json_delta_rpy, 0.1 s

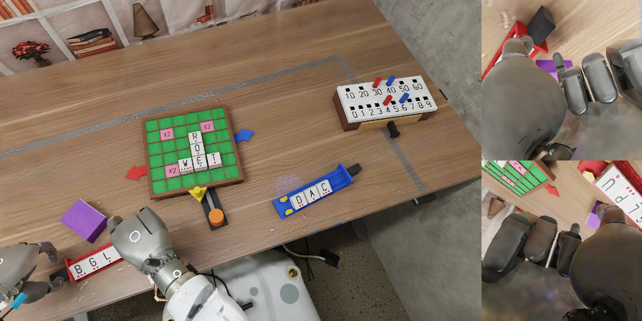R 403 168 104, 44 6 -90, -89 -9 -45, 35, tips -64 -141 231, -61 -186 232, -30 -138 133, -6 -138 135, 8 -150 123. L 398 345 59, 0 0 -100, 99 14 0, 36, tips -66 142 221, -66 189 222, -35 150 122, -17 156 123, 5 158 114. Camera 173 11 783, 41 -15 -90, -35 -94 0

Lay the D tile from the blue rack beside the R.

{"right": {"position": {"x": -0.3, "y": -10.6, "z": 5.3}, "rotation": {"roll": 0.2, "pitch": 1.2, "yaw": 0.1}, "grip": 0.36}, "left": {"position": {"x": 3.7, "y": -10.8, "z": 8.0}, "rotation": {"roll": -0.1, "pitch": -0.2, "yaw": -0.2}, "grip": 0.44}}
